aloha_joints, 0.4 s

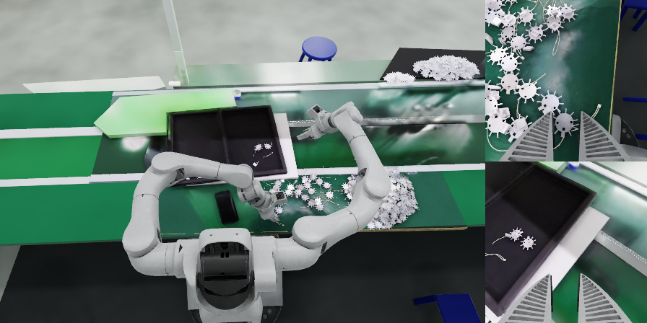R joints 4 -67 -67 -81 37 -55 55, 646 -365 155, 38 32 -87, 65 -76 0, 38. L joints -10 9 98 -109 -114 55 40, 285 -209 27, 7 -37 -93, -98 -18 0, 38. Camera -185 -37 1273, 52 -2 -85, -4 -100 0
[-0.169, 0.153, 1.709, -1.901, -1.995, 0.967, 0.706, 0.32, 0.066, -1.163, -1.172, -1.407, 0.638, -0.951, 0.961, 0.32]

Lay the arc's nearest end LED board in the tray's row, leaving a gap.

[-0.156, 0.156, 1.718, -1.898, -1.972, 0.962, 0.696, 0.32, 0.066, -1.163, -1.172, -1.407, 0.638, -0.951, 0.961, 0.33]
